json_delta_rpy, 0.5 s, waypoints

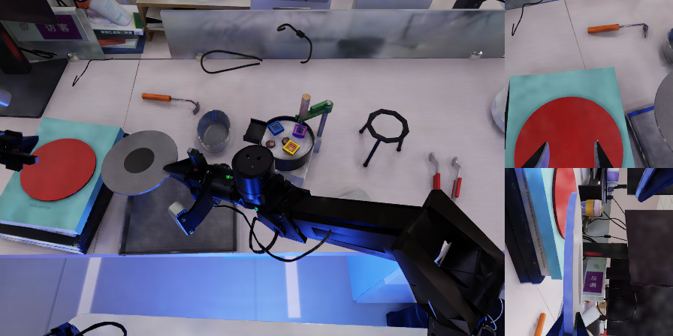R 317 171 169, 31 94 -16, 6 14 99, 5. L 328 411 236, 74 -16 -65, -21 -98 0, 29. Camera -2 9 722, 51 2 -86, 4 -100 0

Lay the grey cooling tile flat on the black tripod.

{"right": {"position": {"x": -18.2, "y": -208.3, "z": 12.7}, "rotation": {"roll": -2.2, "pitch": 0.3, "yaw": -18.5}, "grip": 0.00}, "left": {"position": {"x": 0.2, "y": -0.2, "z": 0.2}, "rotation": {"roll": 0.1, "pitch": -0.1, "yaw": 0.0}, "grip": 0.35}}
